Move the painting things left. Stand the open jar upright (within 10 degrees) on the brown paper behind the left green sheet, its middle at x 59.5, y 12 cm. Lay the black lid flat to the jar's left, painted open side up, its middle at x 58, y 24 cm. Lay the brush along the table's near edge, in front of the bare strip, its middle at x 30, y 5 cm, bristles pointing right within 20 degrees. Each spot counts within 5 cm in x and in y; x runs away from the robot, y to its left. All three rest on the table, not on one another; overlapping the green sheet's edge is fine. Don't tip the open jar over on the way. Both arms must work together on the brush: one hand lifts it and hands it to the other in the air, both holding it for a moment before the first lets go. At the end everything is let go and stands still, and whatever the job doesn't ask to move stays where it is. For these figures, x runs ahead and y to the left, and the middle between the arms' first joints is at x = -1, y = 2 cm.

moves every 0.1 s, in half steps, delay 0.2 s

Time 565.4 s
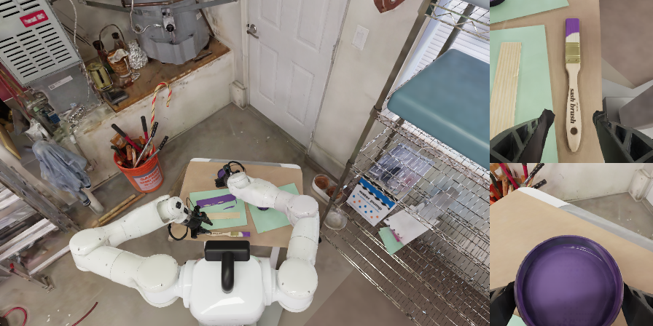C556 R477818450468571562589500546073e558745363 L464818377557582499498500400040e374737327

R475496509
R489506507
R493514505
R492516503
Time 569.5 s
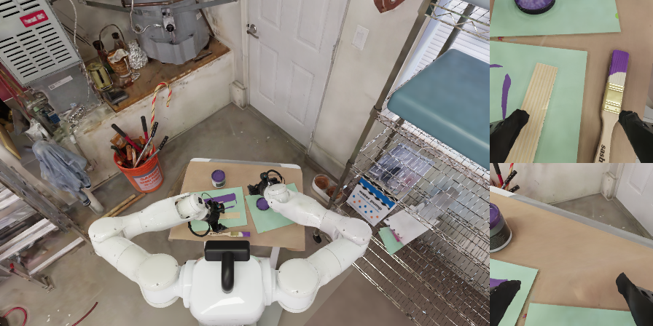C556 R521803432473567569593501536084e598740337 L481818388548587514528500404084e384745341

R568490486 L565500532497474506500
R566490486500504500500 L567500532498476504500e569532545
R570490486502506500500 L564500534496474503500e571520545
R568488486502506500500 L560502538497474506500
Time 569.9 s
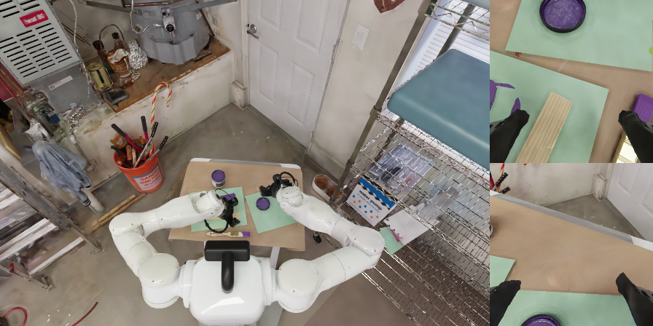C556 R535801430475567570594500533084e604736327 L494818395540589521547500412084e397754350

R568490486500506500500 L562502536497474506500
R568488488502506500500 L563502532495474505500
R570488488502506500500 L564502534496472503500e583482543
R539492493 L537502523498484502500e546464536
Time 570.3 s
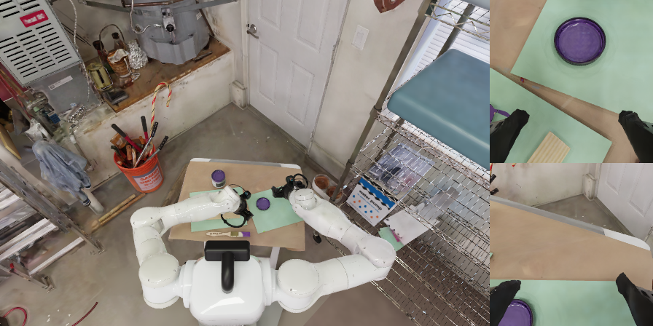C556 R550799427478566572596500529084e609733318 L507818402532591526563500422084e412759358

R535492494502502500500 L523502523499488506500
R539492493502502502500 L532504522497484506500
R547492494 L542500519498484504500
R525496497 L520500515500490502500e530470518
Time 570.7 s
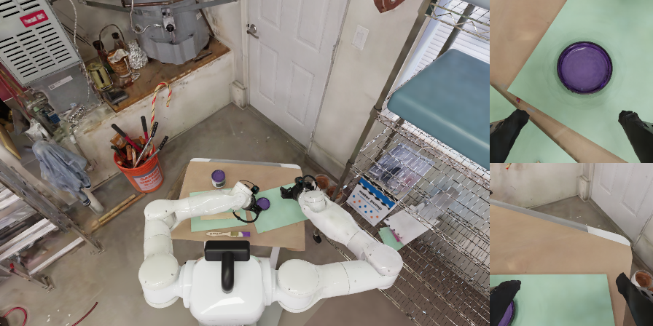C556 R559797425479565573596500527084e611731311 L515819407526593528573500432084e424755364

R521496496500504498500 L517500512500492502500e522464517
R521496496 L514502516500492504500
R523494497 L519502510498494502500
R520494498502502500500 L513502510500494502500
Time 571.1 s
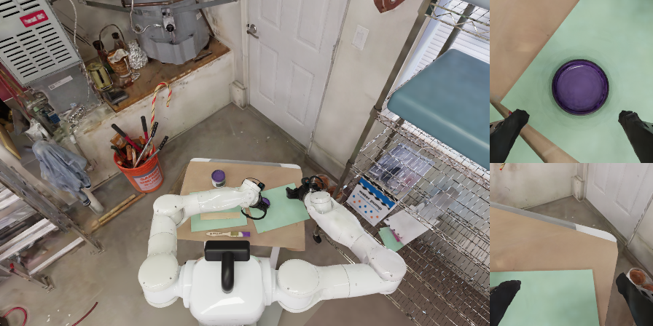C556 R565797424481565574597500525084e611729307 L521818410523593528579500438084e432751367

R518496498 L513500510500494502500
R515498496 L515500506500494500500e521480509
R515500496 L513500508500494500500e519478508
R516498498 L509500509500496504500
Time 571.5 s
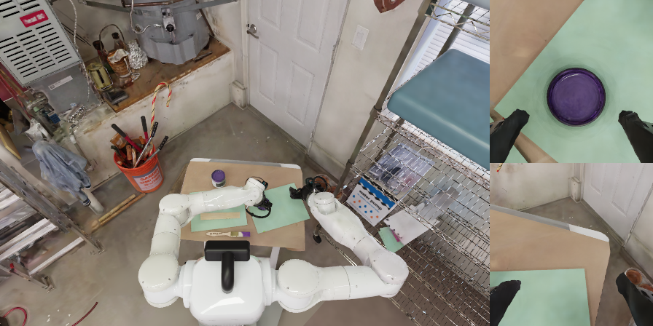C556 R569795424481564574597500525084e612729305 L524819411521594528581499442084e437751368

R510500499 L507502505
R506500499
hold
hold
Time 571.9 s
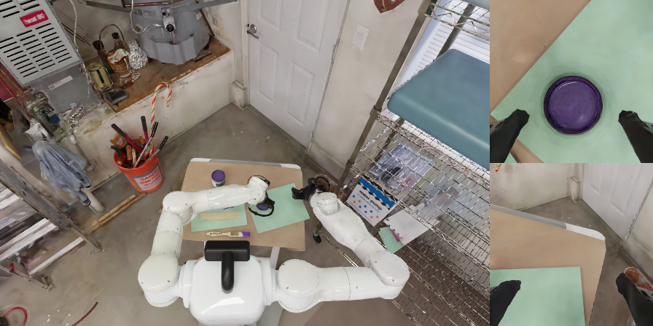C556 R571795423481564574597500524084e612728304 L526819413519594528583500444084e440748369

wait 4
L501520504
L505536509500498500500
L503538506
L505530507
L505526507
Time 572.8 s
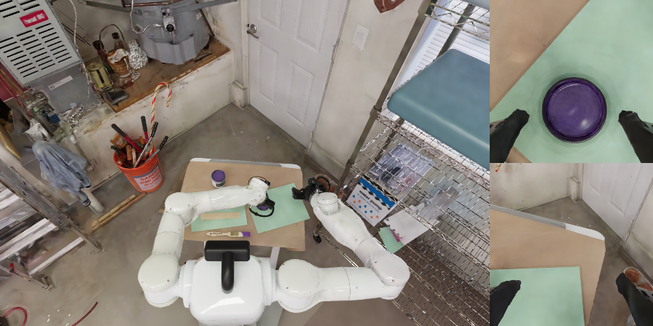C556 R571795423481564574597500524084e612728304 L526823414519594529583500445084e442750368

L503524504
L501518504
L501514504
L503514504e508492503
